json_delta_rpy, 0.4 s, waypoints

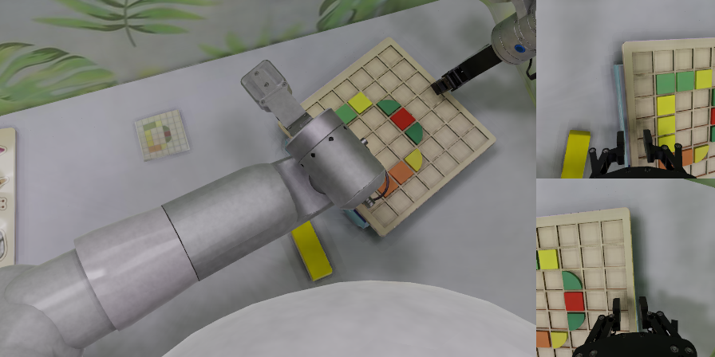R 484 -347 72, 22 27 -94, 40 -90 -17, 22. L 396 -144 74, 29 -15 -95, 38 -89 25, 22. Camera 108 23 904, 34 -10 -94, -27 -96 0

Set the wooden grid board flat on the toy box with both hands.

{"right": {"position": {"x": 5.5, "y": -4.0, "z": 47.4}, "rotation": {"roll": 0.4, "pitch": -0.6, "yaw": 0.0}, "grip": 0.33}, "left": {"position": {"x": -4.5, "y": 19.6, "z": 45.8}, "rotation": {"roll": -0.4, "pitch": -0.4, "yaw": 0.2}, "grip": 0.33}}
